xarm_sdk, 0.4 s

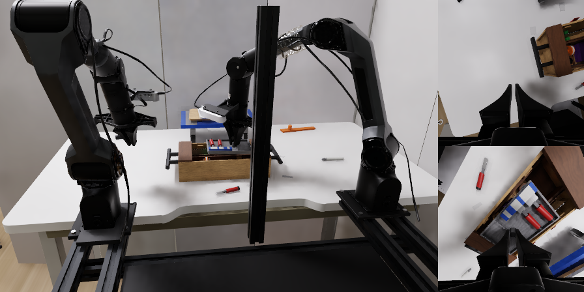R 267 -21 97, 4 5 -100, 72 70 6, 11. L 227 271 131, 33 -9 -94, -25 -97 0, 6. Camera -617 126 475, 91 -10 -40, -11 -99 0
right.set_servo_cartesian([266.6, -21.1, 97.4, 176.6, -0.3, 134.2])
right.set_gripper_position(92)
left.set_servo_cartesian([227.1, 271.3, 130.7, 179.9, -19.9, -14.7])
left.set_gripper_position(55)

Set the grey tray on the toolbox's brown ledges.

right.set_servo_cartesian([267.5, -21.8, 88.3, 177.7, 0.3, 134.0])
right.set_gripper_position(0)
left.set_servo_cartesian([227.0, 271.1, 131.0, 179.8, -20.0, -14.7])
left.set_gripper_position(51)
